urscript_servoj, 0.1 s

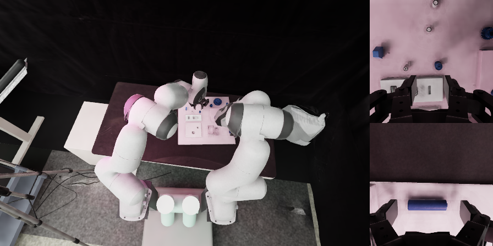R joints -5 15 -5 -148 6 163 26, 427 -333 31, -1 1 -100, -100 -7 1, 76. L joints -37 34 5 -103 -7 139 -74, 556 -109 87, 1 -5 -100, 3 -100 5, 35. Camera -163 -20 1209, 47 0 -88, 3 -100 2
servoj([-0.0821, 0.2669, -0.0957, -2.5873, 0.0999, 2.8385, 0.4478]) # right
rq_move(27) # right
servoj([-0.6442, 0.5943, 0.0843, -1.8037, -0.1276, 2.4219, -1.2965]) # left
rq_move(149) # left

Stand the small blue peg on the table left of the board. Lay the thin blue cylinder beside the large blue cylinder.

servoj([-0.0871, 0.2739, -0.0893, -2.5896, 0.1075, 2.8576, 0.4379]) # right
servoj([-0.6809, 0.6737, 0.1090, -1.6940, -0.0933, 2.3593, -1.3648]) # left
rq_move(148) # left
